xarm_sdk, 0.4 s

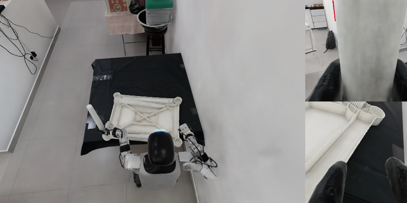R 261 -195 131, 87 10 -47, 30 -88 37, 42. L 276 383 164, 30 95 2, 95 -30 -2, 38. Camera -186 40 1159, 55 -2 -84, -5 -100 -1
right.set_servo_cartesian([261.5, -195.2, 131.0, 141.8, -52.8, 51.2])
right.set_gripper_position(462)
left.set_servo_cartesian([276.0, 383.5, 164.3, -45.5, -88.7, -62.0])
left.set_gripper_position(409)

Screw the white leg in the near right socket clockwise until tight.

right.set_servo_cartesian([305.9, -142.6, 84.8, 170.9, -50.7, 8.0])
right.set_gripper_position(477)
left.set_servo_cartesian([286.1, 376.6, 157.6, -116.7, -89.3, -18.6])
left.set_gripper_position(0)
